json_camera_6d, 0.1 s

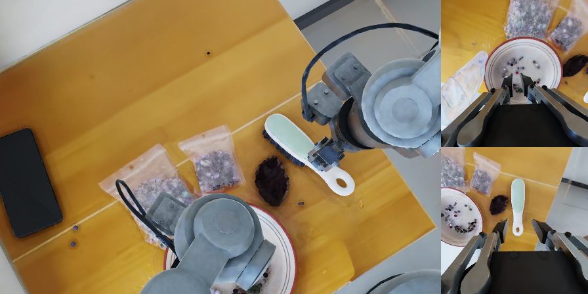R 156 1 1072, -11 17 98, 70 -69 20, 53. L -12 172 1071, -1 27 96, 57 -79 23, 16. Camera 1139, 0 -28 -96
{"right": {"position": [0.156, 0.001, 1.072], "rotation": [-0.709, -0.704, 0.044, 0.696, -0.689, 0.200], "gripper": 0.053}, "left": {"position": [-0.012, 0.172, 1.071], "rotation": [-0.822, -0.551, 0.141, 0.569, -0.790, 0.227], "gripper": 0.016}}

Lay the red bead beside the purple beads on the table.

{"right": {"position": [0.156, 0.001, 1.072], "rotation": [-0.709, -0.704, 0.045, 0.697, -0.689, 0.201], "gripper": 0.054}, "left": {"position": [-0.007, 0.177, 1.078], "rotation": [-0.820, -0.549, 0.158, 0.572, -0.788, 0.230], "gripper": 0.016}}
